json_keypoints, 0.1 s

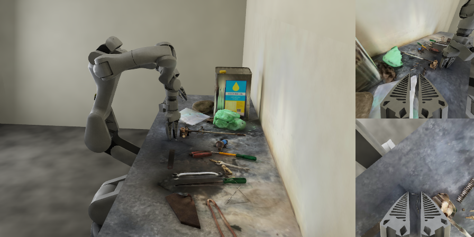R 314 72 16, 0 0 -100, 59 81 0, 37. L 359 368 172, 56 -59 -58, -73 -69 0, 26. Camera 546 -1764 811, -10 93 -34, 99 11 0
{"right": {"points": [314.2, 72.1, 135.6, 297.6, 49.0, 15.6, 331.2, 94.9, 15.6]}, "left": {"points": [291.8, 439.4, 241.6, 342.3, 352.3, 172.4, 375.7, 383.9, 172.2]}}

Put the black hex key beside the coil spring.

{"right": {"points": [315.2, 72.0, 134.2, 299.2, 49.6, 14.2, 332.0, 94.5, 14.3]}, "left": {"points": [291.9, 439.2, 241.5, 342.2, 351.9, 172.3, 375.8, 383.7, 172.1]}}
